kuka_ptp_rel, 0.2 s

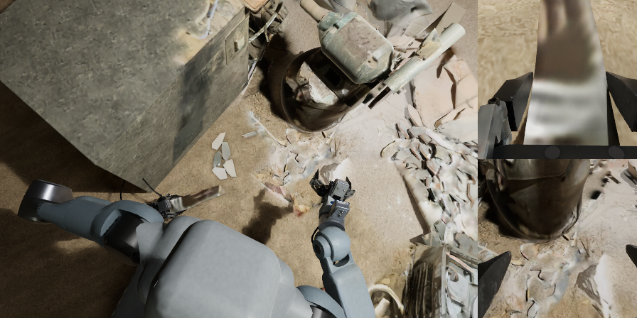R joints -86 38 19 137 59 -31 38, 420 -213 373, 81 12 -57, 15 -99 0, 101. L joints 89 -26 31 -80 -27 -39 -8, 98 278 42, 52 -56 -64, -71 -70 3, 65. Camera 115 6 1428, 20 9 -98, 42 -91 0

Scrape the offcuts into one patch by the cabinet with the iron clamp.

L: PTP_REL {A1 1.36, A2 -1.68, A3 -2.55, A4 1.44, A5 0.60, A6 0.14, A7 1.23}
L: GRIP(25.3)
